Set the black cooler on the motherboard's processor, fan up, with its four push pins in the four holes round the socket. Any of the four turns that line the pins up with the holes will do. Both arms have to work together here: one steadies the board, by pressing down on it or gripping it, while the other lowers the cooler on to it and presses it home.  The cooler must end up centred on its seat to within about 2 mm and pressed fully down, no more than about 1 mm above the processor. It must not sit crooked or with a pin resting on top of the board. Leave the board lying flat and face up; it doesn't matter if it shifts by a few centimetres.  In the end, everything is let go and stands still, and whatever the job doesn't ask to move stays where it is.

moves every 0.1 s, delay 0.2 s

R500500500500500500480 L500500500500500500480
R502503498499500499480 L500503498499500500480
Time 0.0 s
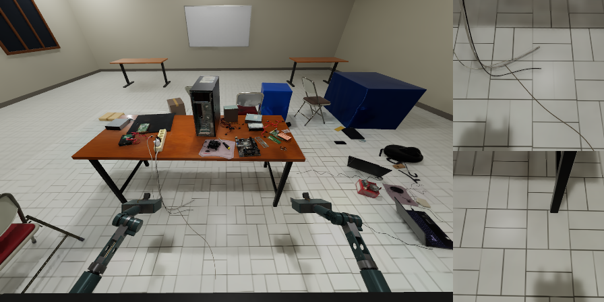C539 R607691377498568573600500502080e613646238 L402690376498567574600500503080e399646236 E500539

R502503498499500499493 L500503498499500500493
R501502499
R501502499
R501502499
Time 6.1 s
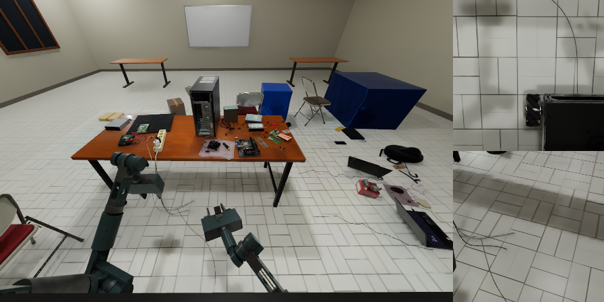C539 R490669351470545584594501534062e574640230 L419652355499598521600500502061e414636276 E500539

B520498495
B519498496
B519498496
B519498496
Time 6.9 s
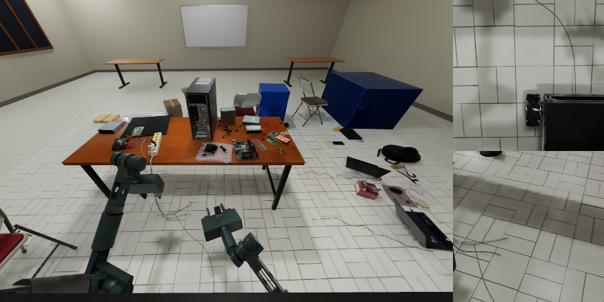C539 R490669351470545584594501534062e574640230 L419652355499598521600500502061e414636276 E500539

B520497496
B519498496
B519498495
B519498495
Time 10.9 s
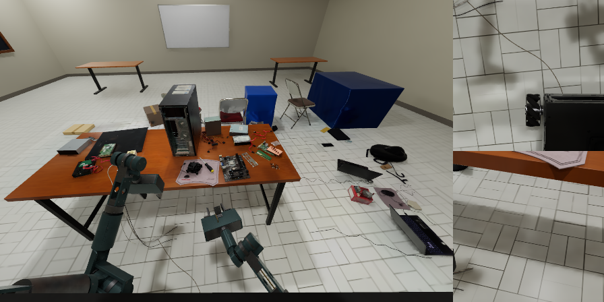C539 R490669351470545584594501534062e574640230 L419652355499598521600500502061e414636276 E500539

B519498496
B519498496
B519498496
B519498495
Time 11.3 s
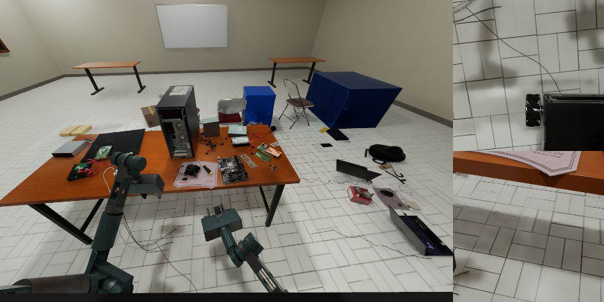C539 R490669351470545584594501534062e574640230 L419652355499598521600500502061e414636276 E500539

B520498495
B520498495
B520498496
B520498496
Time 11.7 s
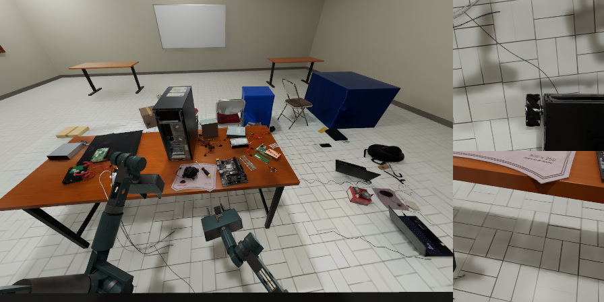C539 R490669351470545584594501534062e574640230 L419652355499598521600500502061e414636276 E500539

B519498496
B519498495
B519498495
B519498496
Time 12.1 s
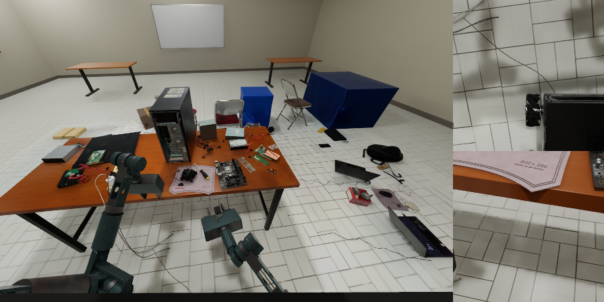C539 R490669351470545584594501534062e574640230 L419652355499598521600500502061e414636276 E500539

B520498495
B520498496
B520498496
B519498496
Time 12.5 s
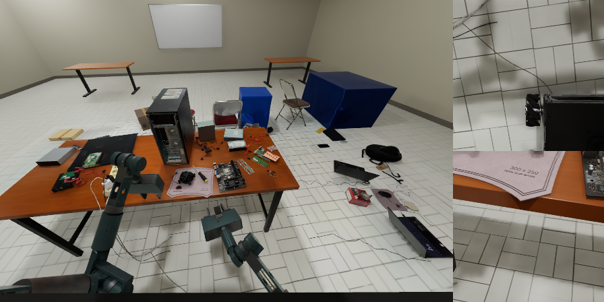C539 R490669351470545584594501534062e574640230 L419652355499598521600500502061e414636276 E500539

B519498495
B519498495
B519498495
B520498496
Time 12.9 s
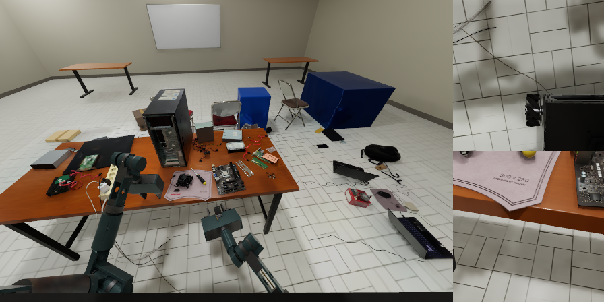C539 R490669351470545584594501534062e574640230 L419652355499598521600500502061e414636276 E500539

B520498496
B520498496
B520498495
B519498495
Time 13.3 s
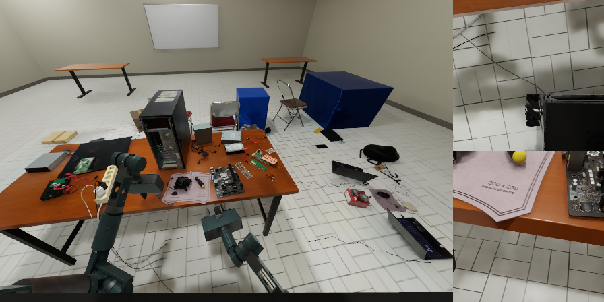C539 R490669351470545584594501534062e574640230 L419652355499598521600500502061e414636276 E500539

B519498495
B519498496
B519498496
B520498496
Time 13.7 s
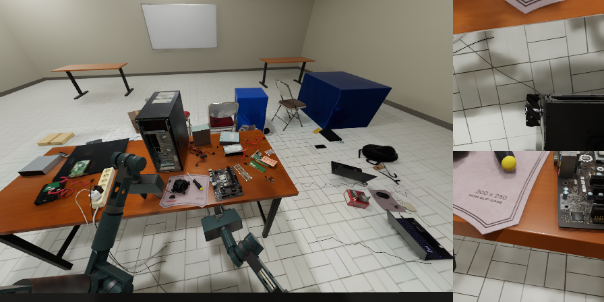C539 R490669351470545584594501534062e574640230 L419652355499598521600500502061e414636276 E500539

B520498495
B520498495
B520498495
B519498495
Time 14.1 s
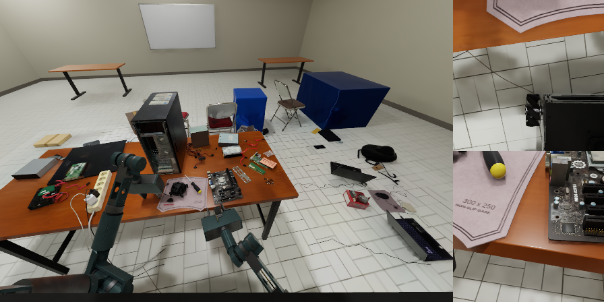C539 R490669351470545584594501534062e574640230 L419652355499598521600500502061e414636276 E500539

B519498496
B519498496
B519498496
B520498496
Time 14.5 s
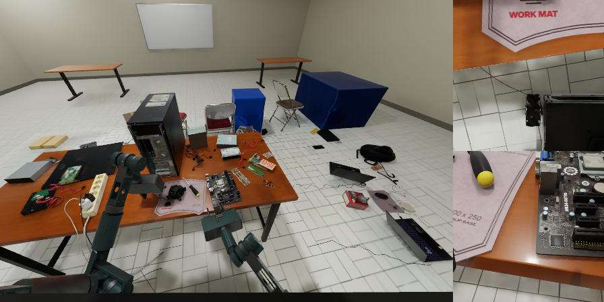C539 R490669351470545584594501534062e574640230 L419652355499598521600500502061e414636276 E500539

B520498495
B520498495
B520498495
B519498495
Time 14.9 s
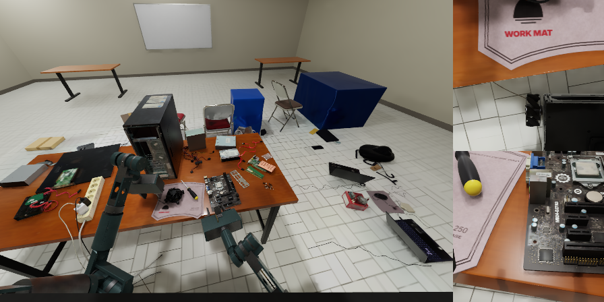C539 R490669351470545584594501534062e574640230 L419652355499598521600500502061e414636276 E500539

B519498496
B519498496
B519498496
B520498496
